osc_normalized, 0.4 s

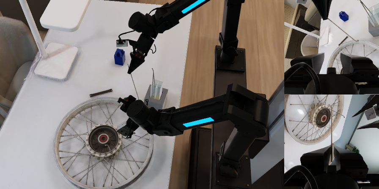R 390 -44 320, 37 71 -60, -13 68 72, 2. L 372 89 311, 55 -66 -51, -68 1 -74, 35. Camera 246 607 1218, 8 -52 -85, -99 -15 0

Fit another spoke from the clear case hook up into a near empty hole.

[0.011, 0.074, -0.044, 0.333, 0.356, -0.381, 1.00, 0.001, -0.002, -0.001, 0.000, 0.000, 0.000, 0.14]
